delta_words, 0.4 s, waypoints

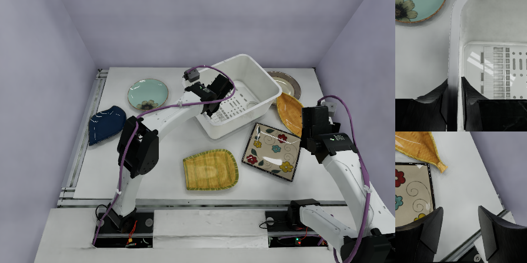R 429 688 353, 59 62 51, 80 -39 -45, 51. L -16 719 553, -39 58 71, 86 -4 51, 13. Camera 863, 0 87 50, 100 0 0

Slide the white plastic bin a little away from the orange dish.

R left 1 down 1 tipaway 0 open 1 L left 1 up 10 near 3 cw 2 tipright 1 close 13
